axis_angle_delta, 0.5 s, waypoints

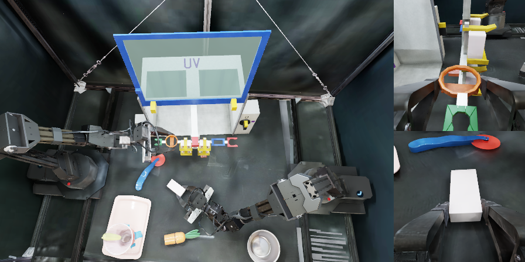R -47 60 19, 51 79 -34, 84 -54 1, 35. L 115 101 161, 14 -96 -26, -99 -13 -6, 45. Camera -192 -4 1000, 39 2 -92, 6 -100 1

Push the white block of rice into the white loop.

right position: 1.2 -1.0 4.0; rotation: 0.12 -0.01 -0.99 17.7; gripper: 0.0
left position: 0.0 0.0 0.0; gripper: 0.0
